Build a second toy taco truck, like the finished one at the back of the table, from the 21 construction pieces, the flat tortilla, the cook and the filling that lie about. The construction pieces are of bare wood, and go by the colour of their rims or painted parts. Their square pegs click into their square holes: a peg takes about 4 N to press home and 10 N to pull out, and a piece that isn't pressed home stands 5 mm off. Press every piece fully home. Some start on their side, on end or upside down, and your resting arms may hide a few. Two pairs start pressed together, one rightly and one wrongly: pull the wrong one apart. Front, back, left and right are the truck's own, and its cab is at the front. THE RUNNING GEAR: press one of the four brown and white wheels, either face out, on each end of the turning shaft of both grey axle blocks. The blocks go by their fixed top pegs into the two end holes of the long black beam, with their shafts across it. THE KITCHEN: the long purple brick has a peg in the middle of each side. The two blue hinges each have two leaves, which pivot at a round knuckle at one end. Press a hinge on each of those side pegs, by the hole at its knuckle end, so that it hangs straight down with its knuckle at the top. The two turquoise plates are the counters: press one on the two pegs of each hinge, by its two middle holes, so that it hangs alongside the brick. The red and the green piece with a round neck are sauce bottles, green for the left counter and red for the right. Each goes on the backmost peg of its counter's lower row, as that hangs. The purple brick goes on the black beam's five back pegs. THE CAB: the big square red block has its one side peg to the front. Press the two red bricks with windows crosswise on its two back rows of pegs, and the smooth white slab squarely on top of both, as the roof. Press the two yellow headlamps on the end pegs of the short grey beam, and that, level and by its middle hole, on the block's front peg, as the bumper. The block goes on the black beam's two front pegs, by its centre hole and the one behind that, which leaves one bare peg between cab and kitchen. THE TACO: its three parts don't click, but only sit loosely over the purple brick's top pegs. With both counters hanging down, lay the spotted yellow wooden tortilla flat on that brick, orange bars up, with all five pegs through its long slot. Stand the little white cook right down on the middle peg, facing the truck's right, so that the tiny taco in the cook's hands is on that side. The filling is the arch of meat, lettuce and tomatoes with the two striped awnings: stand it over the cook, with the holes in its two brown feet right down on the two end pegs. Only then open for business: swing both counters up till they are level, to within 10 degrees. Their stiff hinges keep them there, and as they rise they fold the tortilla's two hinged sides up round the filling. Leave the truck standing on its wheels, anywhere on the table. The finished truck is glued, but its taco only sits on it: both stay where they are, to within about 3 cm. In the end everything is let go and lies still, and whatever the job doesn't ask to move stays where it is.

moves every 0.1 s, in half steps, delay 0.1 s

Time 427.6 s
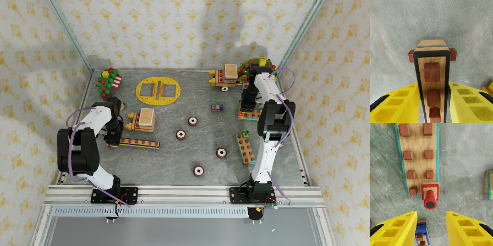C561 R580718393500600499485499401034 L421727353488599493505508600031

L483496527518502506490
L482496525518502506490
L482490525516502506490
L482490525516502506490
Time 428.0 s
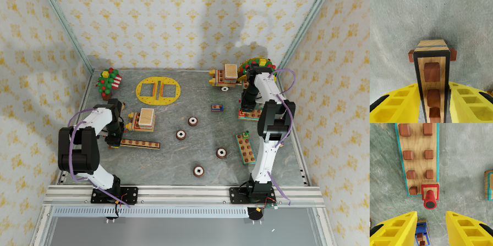C561 R580718393500600499485499401034 L421729353488599494505507600031

L482494525516502506490
L482496525516502506490
L483498522515502505490
L483500520515502505490
L483500520513502505490
L483500520513502505490
L483500520513502505490
L483500520513502505490
L483500520513502505490
L483500520513502505490
L483500520513502505490
L483500520513502505490
L483500520513502505490
L483500520513502505490
L483500520513502505490
L483500520513502505490
L483500520513502505490
L483500520513502505490
L487500516510502504490
L489500511508502503490
L494500507503500503490
L499500503501500502490
L499500503
L497500503503500501520
L495500504503500501520
L495500504503500501518
L497486512509500501500
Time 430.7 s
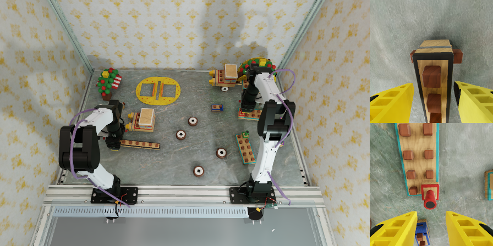C561 R580718393500600499485499401035 L421732351488599490505511599049

L497480519513500501500
L497480519513500501500
L496480517512500502500
L497482514509500501500
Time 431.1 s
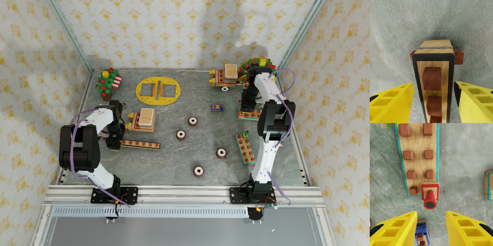C561 R580718393500600499485499401035 L421731352488599491505509599050

L498488510
L499492509
L499494507
L499494507
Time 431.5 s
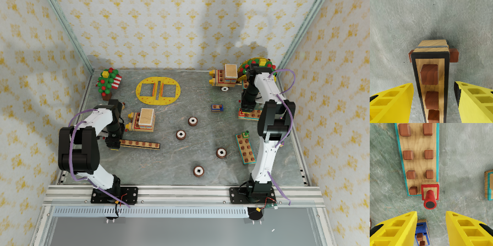C561 R580718393500600499485499401035 L421730352488599494505507600050

L500496504
hold
hold
hold
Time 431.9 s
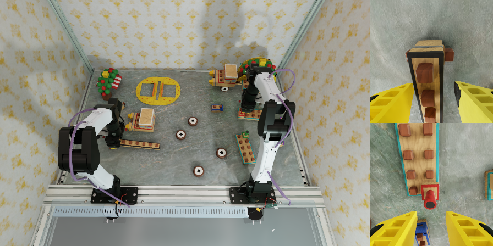C561 R580718393500600499485499401035 L421730353488599495505506600050

hold
L502478499
L504456500
L506436498
L508430488
L507444486492516501500
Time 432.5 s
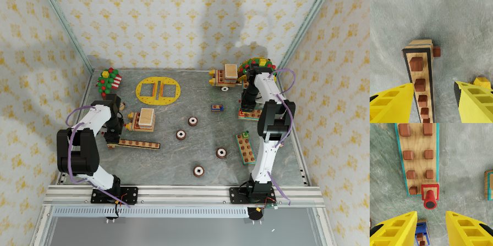C561 R580718393500600499485499401035 L421722357488599499505501600050

L505458487490532502500
L500474496490546502500
L496478506490554502500
L493484518493558503508
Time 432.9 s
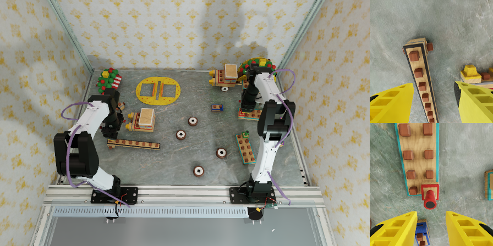C561 R580718393500600499485499401035 L422715359488599502517500599050

L490488524494560502508
L489498526493562503500
L486506530493562503500
L483510536493560503500
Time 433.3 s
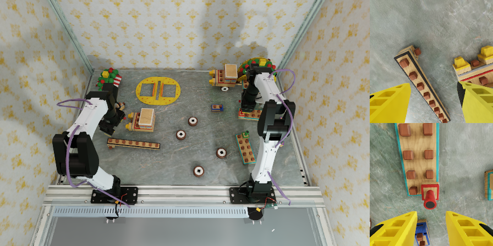C561 R580718393500600499485499401035 L421711363489599508544498590057

L485512541494560502500
L485512547498562501500
L488512553500562500500
L491514556501562497500
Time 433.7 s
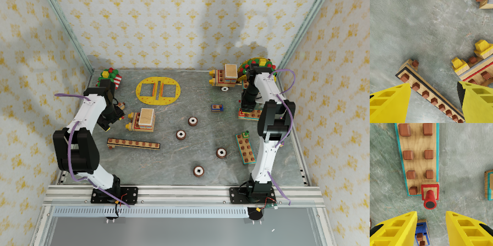C561 R580718393500600499485499401035 L419710368489599509567501574057

L493516560503562497500
L494518559504562494500
L494518559504562494500
L495518561504562494500
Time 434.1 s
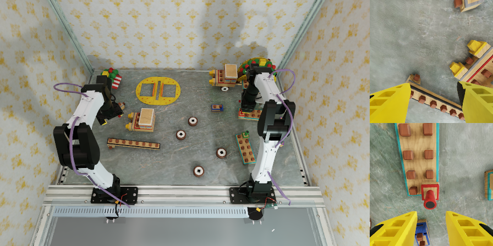C561 R580718393500600499485499401035 L416710374491599512585502553057

L496518562504564494500
L496520562504564494500
L498522562506564493500
L497522560506564493500
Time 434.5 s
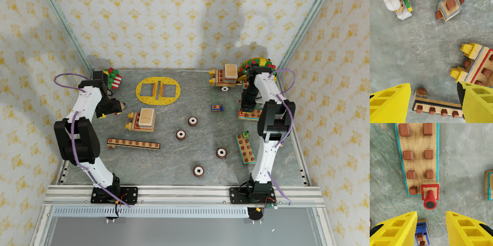C561 R580718393500600499485499401035 L414710381495599515596501528057

L497524560506564493500
L498524562506564493500
L498526562506562493500
L499528559506562493500
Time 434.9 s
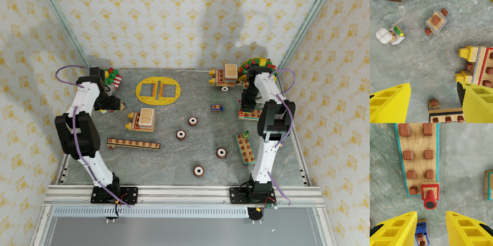C561 R580718393500600499485499401035 L413710388500599517600500500057

L500530556505562491500
L499532555505564491500
L500536552503564492500
L502540547502564490500
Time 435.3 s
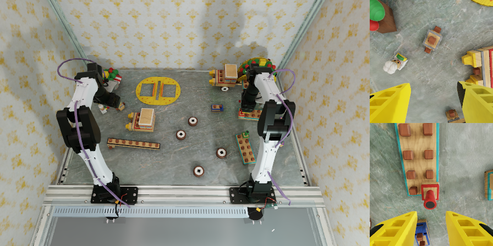C561 R580718393500600499485499401035 L411711396505598519596501472057

L505544543501564491500
L510548533498560490500
L511552521496554491500
L514550512495548489500
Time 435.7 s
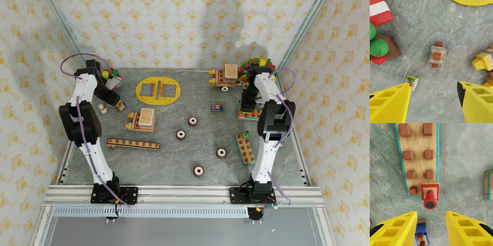C561 R580718393500600499485499401035 L409714404509597521584503446057

L513548505495532489500
L512546502495520489500
L512546502495512489500
L512550502495508487500
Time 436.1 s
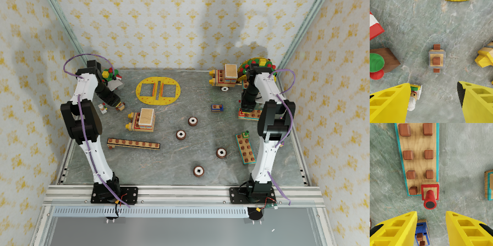C561 R580718393500600499485499401035 L410716405512597519576503435057

L512556503495506487500
L513556501493504488500
L511552500493504488500
L511548500495504489500
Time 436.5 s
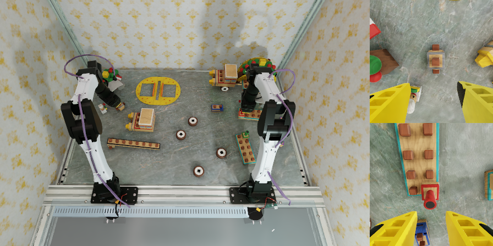C561 R580718393500600499485499401035 L410718405513598518575503434057

L512546502495504489500
L512546502495504489500
L512544502495504489500
L510540498495502489500
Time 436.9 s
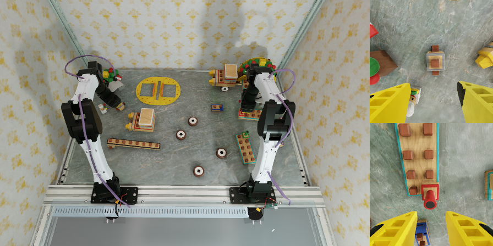C561 R580718393500600499485499401035 L411719405514597517575501433057

L506524500497502493500
L501506502
L500496504
L499496503
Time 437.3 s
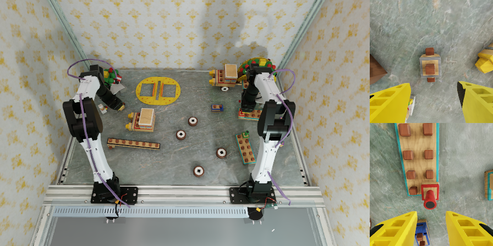C561 R580718393500600499485499401035 L412724405518597515574497432057

L498496501
L498496501
hold
L498496501
hold
L498496501
L498496501
L499496503
L501516508
L504530514
L506542515
L507544512
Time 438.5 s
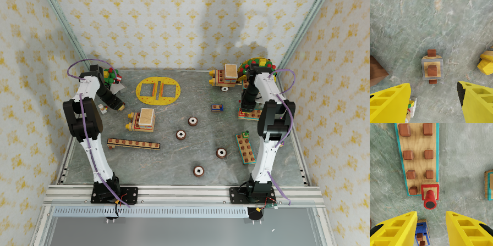C561 R580718393500600499485499401035 L411725406518597516574497432057

L510542509
L512538503
L513538501
L514538496
